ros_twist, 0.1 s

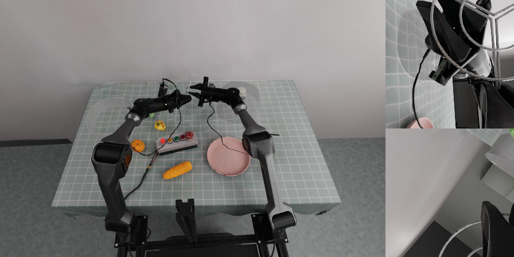R 571 32 166, 35 93 -13, -82 24 -52, 19. L 477 36 214, 43 -86 -26, -7 -32 95, 4. Camera -107 10 884, 54 1 -84, -2 -100 -2

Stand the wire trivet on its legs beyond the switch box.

right_twist: {linear: {x: -0.050, y: -0.134, z: 0.028}, angular: {x: -0.14, y: -0.10, z: 0.01}}
right_gripper: {position: 0.020}
left_twist: {linear: {x: 0.000, y: 0.000, z: 0.000}, angular: {x: 0.00, y: 0.00, z: 0.00}}
left_gripper: {position: 0.000}
